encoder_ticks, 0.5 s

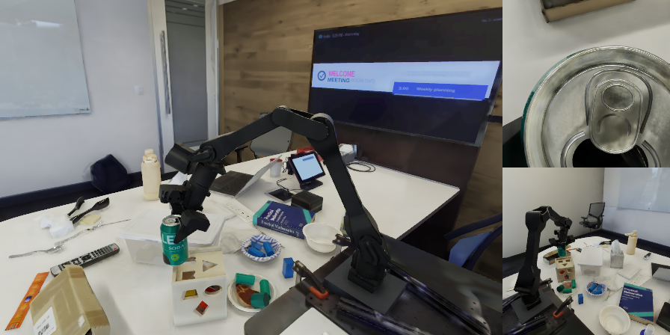R joints 31 119 88 -37 -21 -39, 377 295 246, 12 49 -87, 96 -27 -2, 60. Camera -179 566 636, 68 -65 -33, -68 -73 4
2398,3407,3053,1625,1811,1600,60

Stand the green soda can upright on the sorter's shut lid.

2343,3292,2862,1703,1810,1597,55
